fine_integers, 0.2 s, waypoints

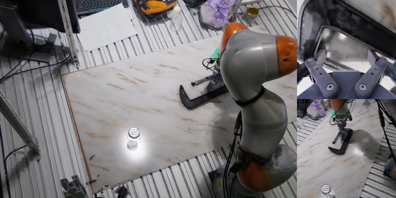R 506 -121 7, 0 0 -100, -59 80 0, 88. Camera -84 563 1339, 40 -22 -89, -32 -94 9
50618,-12117,671,-9806,29818,-44,8808

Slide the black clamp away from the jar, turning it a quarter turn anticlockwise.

47771,-15101,766,-12638,28733,-36,8900
